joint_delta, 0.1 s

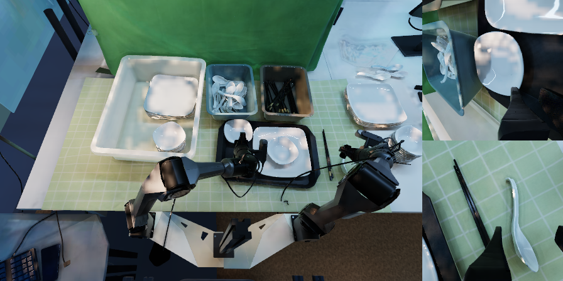R joints -48 90 -47 23 31 -39, 256 -520 74, 38 -18 -91, -43 -90 -1, 69. L joints -69 118 -82 53 55 -9, 295 -66 74, 69 2 -73, -73 1 -69, 29. Camera -136 46 925, 47 1 -88, 2 -100 0

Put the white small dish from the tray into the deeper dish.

R500500500500500500501 L505502500499503499501
